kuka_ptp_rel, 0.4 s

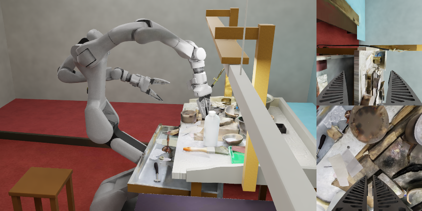R joints 40 -3 -147 -74 41 -1 56, 621 -102 277, 21 -15 -97, 72 69 5, 13. L joints 152 -17 -14 -163 -99 20 24, 369 255 294, 94 -2 -34, 34 0 94, 119. Camera 515 -1769 938, -9 94 -34, 100 9 0

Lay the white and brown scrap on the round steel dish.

R: PTP_REL {A1 0.72, A2 -1.64, A3 -0.25, A4 -3.21, A5 -7.33, A6 3.82, A7 -1.25}
R: GRIP(15.0)
